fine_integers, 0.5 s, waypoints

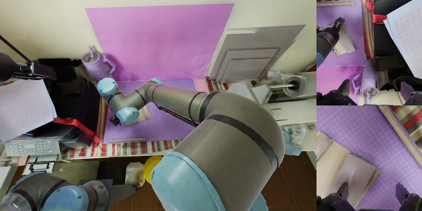R 391 188 53, 0 0 -100, -82 58 1, 81. L 371 372 445, 50 0 -86, -1 100 0, 87. Camera 66 -7 779, 49 0 -87, -2 -100 0
39062,18820,5284,14444,-27880,-93,8125,37075,37199,44458,-86,26153,24,8709

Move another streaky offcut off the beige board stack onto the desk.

47557,18775,4799,7191,-30559,-100,8196,37076,37199,44460,-86,26152,24,8708
